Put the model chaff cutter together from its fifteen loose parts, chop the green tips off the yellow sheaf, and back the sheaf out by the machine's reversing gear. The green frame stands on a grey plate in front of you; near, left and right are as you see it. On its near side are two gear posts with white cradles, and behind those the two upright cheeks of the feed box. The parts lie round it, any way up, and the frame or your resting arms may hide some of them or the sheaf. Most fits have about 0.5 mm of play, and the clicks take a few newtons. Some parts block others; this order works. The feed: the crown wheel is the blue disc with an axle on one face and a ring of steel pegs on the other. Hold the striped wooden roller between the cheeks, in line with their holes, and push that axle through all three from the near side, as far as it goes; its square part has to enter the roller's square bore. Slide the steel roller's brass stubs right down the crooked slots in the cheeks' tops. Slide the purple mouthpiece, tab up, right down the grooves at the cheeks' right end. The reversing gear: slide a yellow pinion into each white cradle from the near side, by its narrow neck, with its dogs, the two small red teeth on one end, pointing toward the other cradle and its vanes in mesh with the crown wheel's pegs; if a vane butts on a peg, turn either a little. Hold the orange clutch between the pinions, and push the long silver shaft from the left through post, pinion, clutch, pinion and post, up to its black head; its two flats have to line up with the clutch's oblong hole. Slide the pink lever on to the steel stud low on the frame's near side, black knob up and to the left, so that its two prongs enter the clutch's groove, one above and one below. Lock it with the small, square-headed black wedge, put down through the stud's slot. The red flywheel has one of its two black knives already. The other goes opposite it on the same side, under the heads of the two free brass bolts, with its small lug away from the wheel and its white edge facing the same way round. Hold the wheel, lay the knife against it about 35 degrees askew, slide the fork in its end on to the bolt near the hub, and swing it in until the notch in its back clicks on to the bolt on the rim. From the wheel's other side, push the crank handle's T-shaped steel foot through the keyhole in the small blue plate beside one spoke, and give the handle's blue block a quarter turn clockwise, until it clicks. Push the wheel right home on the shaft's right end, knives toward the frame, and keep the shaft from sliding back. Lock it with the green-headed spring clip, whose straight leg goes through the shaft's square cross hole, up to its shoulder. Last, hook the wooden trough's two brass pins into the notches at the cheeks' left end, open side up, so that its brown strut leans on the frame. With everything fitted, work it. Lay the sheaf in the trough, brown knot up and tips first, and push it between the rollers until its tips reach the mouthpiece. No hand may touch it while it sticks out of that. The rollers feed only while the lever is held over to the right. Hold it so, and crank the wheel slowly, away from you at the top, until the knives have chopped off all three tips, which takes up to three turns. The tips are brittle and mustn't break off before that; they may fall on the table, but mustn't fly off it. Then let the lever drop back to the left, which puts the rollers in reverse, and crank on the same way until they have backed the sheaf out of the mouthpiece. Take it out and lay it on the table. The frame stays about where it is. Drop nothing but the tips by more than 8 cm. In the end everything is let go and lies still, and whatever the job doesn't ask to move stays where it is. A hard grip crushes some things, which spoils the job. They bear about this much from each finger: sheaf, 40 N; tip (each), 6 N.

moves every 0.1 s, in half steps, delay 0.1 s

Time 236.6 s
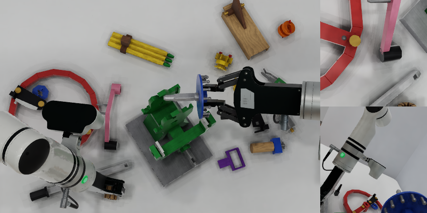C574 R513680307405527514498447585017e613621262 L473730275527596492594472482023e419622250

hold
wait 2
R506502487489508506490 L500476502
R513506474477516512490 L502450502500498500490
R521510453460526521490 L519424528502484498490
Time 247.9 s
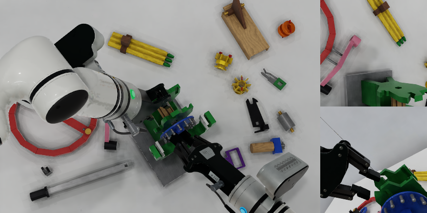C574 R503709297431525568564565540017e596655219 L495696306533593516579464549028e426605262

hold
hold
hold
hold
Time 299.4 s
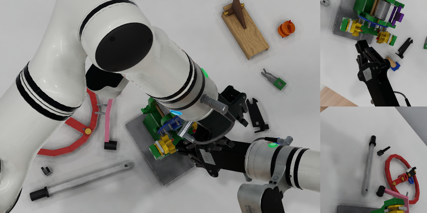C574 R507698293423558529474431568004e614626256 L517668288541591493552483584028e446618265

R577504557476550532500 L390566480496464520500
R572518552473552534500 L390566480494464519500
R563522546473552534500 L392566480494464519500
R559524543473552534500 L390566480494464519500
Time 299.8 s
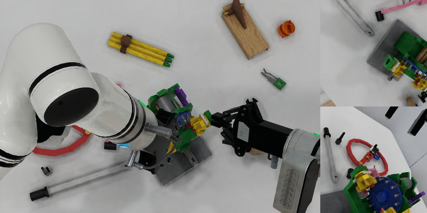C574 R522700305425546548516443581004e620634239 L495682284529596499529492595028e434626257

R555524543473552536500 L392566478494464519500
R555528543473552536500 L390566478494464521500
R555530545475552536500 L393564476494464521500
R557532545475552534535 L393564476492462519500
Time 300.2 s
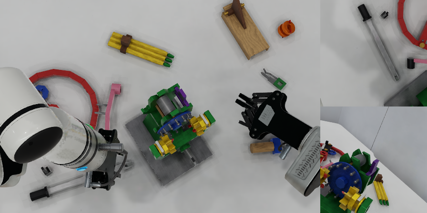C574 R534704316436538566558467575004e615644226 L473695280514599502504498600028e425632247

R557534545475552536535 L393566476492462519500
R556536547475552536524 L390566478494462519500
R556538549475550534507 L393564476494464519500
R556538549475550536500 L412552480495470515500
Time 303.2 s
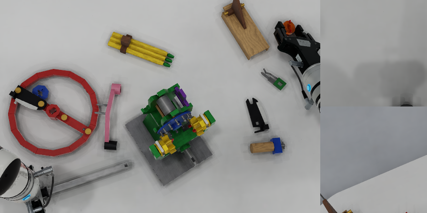C574 R562727357482547586593536499039e585651248 L438730273495600497468501595028e419641228

R499500506500500498461 L502500500502500500473
R499498504500500498461 L502500502502500500473
R498500500500500502473 L502500500500500500485
R500502498500500502473 L502500500500500500486
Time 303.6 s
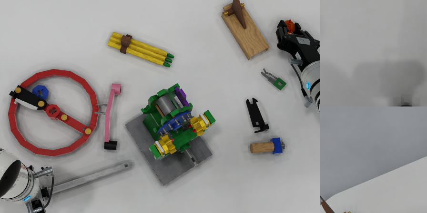C574 R561727358482547586593536499028e584651249 L438730273495600498467500595016e419641228

R502500500500500500473 L502500500500500500485
hold
hold
hold
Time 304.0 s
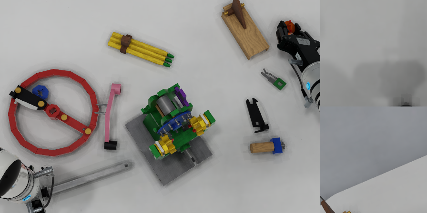C574 R562727358482547586593536499028e585651247 L438730273495600498468501595016e419640228

hold
R498476498 L502480500
R499450496 L502460500
R481444458494494523490 L514442490493492495490
R462456418485488540490 L526434478486484489490
R471462401483484540490 L542432469480478486490
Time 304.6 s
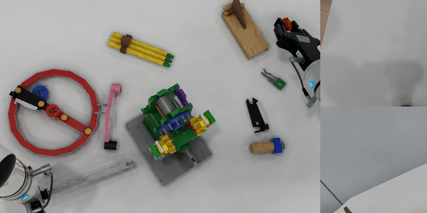C574 R555717350470548582587549502028e595651239 L442720270500600492461508592016e418639230

R475458402485484540490 L552432461477474483490
R477460404485484538490 L545446468481480484490
R479454413487484536490 L533460476486486487490
R470444419492484535490 L516478489493492495490
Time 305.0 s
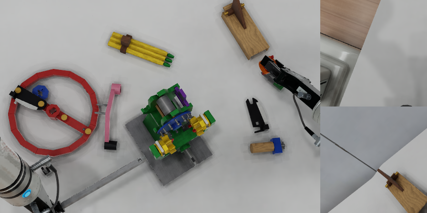C574 R546710328446546571566575502028e616639239 L451709262513597478449525582016e418637234

R460440421493484535490 L505492497
R447450413489484537490
R443454412489482537490
R432466416485484538490
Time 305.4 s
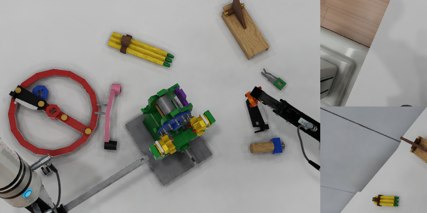C574 R536700309428534560543590500027e621631243 L452708262513597478449526582016e418637234

R425480419479486537490e485524491 Le489490502
R413504429475488534490e469544490 Le489488502
R408526434472492529490 L497498504
R420528451476492522490
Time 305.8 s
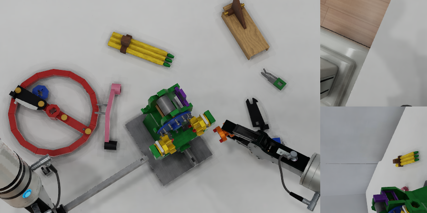C574 R520701294416525548520597485027e617635243 L452708262513597478449526582016e417636234

R433516465483494517490
R466508486492498509490e479524492
R487502494e494512487
hold
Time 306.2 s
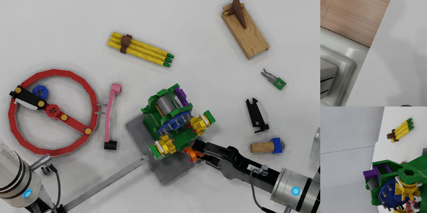C574 R511703290413522544513597478027e612641244 L452708262513597478449526582016e417636234

hold
hold
hold
R495502505 L502502502
R492504511 L504502503
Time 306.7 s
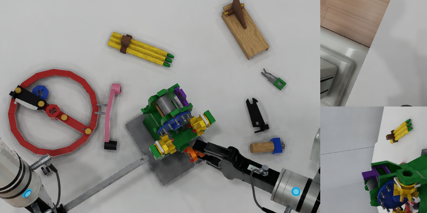C574 R511704290413522544513597478027e611641243 L452708262513597478449526582016e417635235

R489504514 L506500503
R491504515 L508500503
R489504514502498500490e492512490 L506500503
R489506514e490514488 L506502503
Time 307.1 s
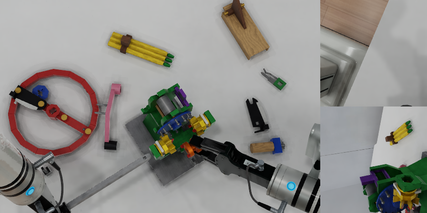C574 R509704293413522544513597478027e609642244 L453708263514597478449526582016e418635235

R494510511 L506502503
R492508511 L506502503
R489504514 L506500503e500492510
R489502514 L506500503e500492510
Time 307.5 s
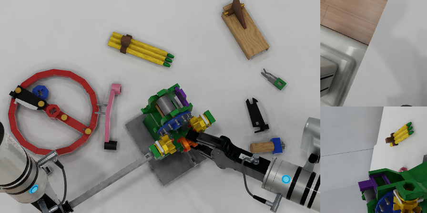C574 R508706296413522544514597478027e607644243 L454708264514597478449526582016e418635236

R492500509e495506495 L501500504
R492500509e496508491 L502500502
R492506509 L504500503
R495506507 L504500503
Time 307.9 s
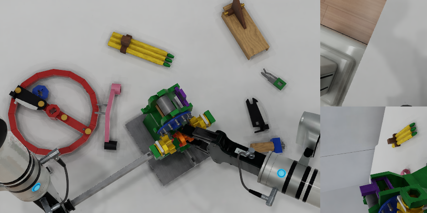C574 R507707298413522544514597478027e605645244 L455708264513597478449526582016e418635237

R495500503 L504502501
hold
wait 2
L504500501
L506500503
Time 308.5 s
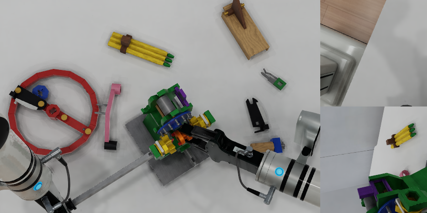C574 R506707298413522544514597478027e604646244 L455708265513597478449526582016e419635238

L508500503
L509500506
L509500506
L509500504
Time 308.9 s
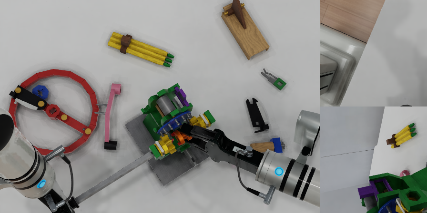C574 R506707298413522544514597478027e604646244 L457708265513597478449526582016e420635239

L509500504
L509500504
L506500503
hold
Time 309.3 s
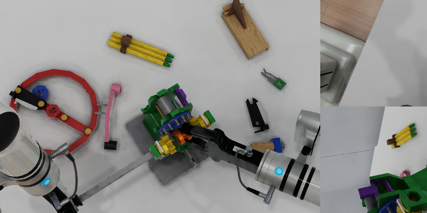C574 R506707298413522544514597478027e604646244 L458708266513597478448526582016e421635240

hold
hold
L508500503
L513500506
L515500509
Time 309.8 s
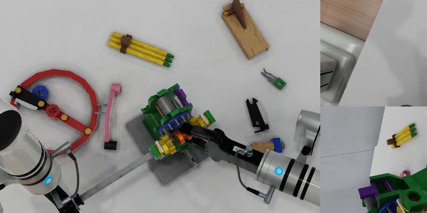C574 R506707298413522544514597478027e604646244 L459708267513597478448526582016e421635241

L515500509
L511500506
L509500506
L511500506
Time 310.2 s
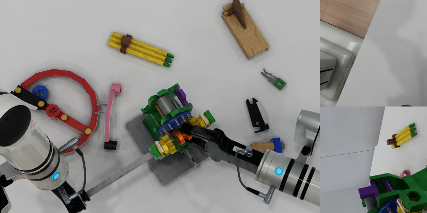C574 R506707298413522544514597478027e604646244 L461708268513597478449526582016e423635242

L511500506
L506500503
hold
hold
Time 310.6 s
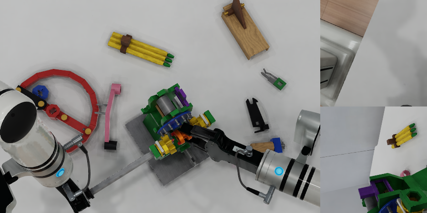C574 R506707298413522544514597478027e604646244 L463708269513597478448526582015e424635244

hold
L504500501
L506500503
L508500503
L508500503
L508500503
L508500503
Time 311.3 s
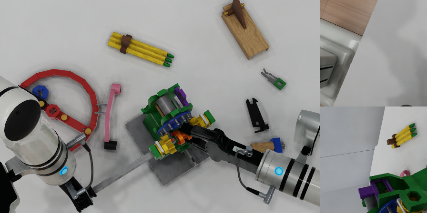C574 R506707298413522544514597478027e604646244 L464708270513597478448526582015e425635244

L508500503
L508500503
L508500503
L508500503
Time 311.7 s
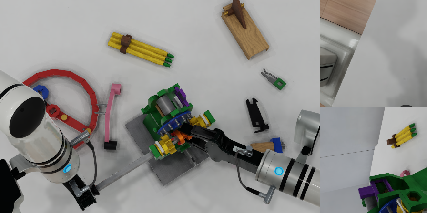C574 R506707298413522544514597478027e604646244 L465708271513597478448526582015e426635245

L508500503
L508500503
L506500503
hold
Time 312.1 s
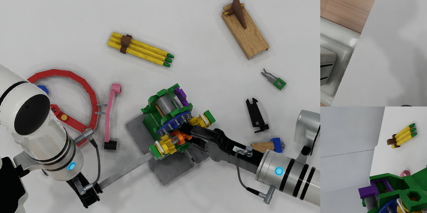C574 R506707298413522544514597478027e604646244 L466708271513597478448526582015e427635246

hold
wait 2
L508500503
L515500509498500500490
L518498511
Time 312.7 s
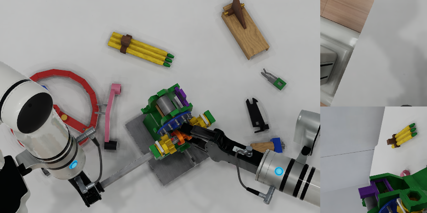C574 R506707298413522544514597479027e604646244 L468708272513596477448526582015e428634247

L518498511
L515500509
L515500509
L513500508
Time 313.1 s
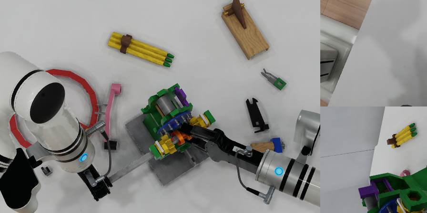C574 R506707298413522544514597479027e604646244 L471708274514596477448527581015e431634250

L509500506
L507500505
L507500505
L507500505
